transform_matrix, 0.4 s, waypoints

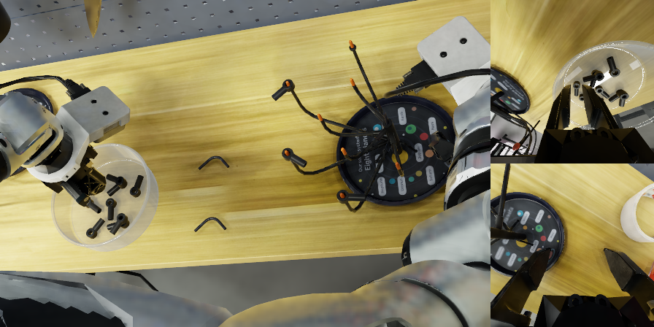R 332 -162 16, 42 24 -87, 59 -80 7, 82. L 258 263 17, 8 12 -99, -61 -78 -15, 17. Camera -15 -215 697, 37 37 -85, 15 -93 -33
right matrix: 0.684 0.593 0.424 0.332 0.546 -0.802 0.241 -0.162 0.483 0.067 -0.873 0.016; gripper: 0.082
left matrix: 0.788 -0.610 0.083 0.258 -0.615 -0.779 0.121 0.263 -0.009 -0.146 -0.989 0.017; gripper: 0.017

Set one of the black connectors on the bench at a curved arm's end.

right matrix: 0.696 0.586 0.415 0.330 0.545 -0.807 0.227 -0.164 0.468 0.068 -0.881 0.014
left matrix: 0.783 -0.616 0.085 0.259 -0.622 -0.774 0.121 0.261 -0.009 -0.147 -0.989 0.016; gripper: 0.012
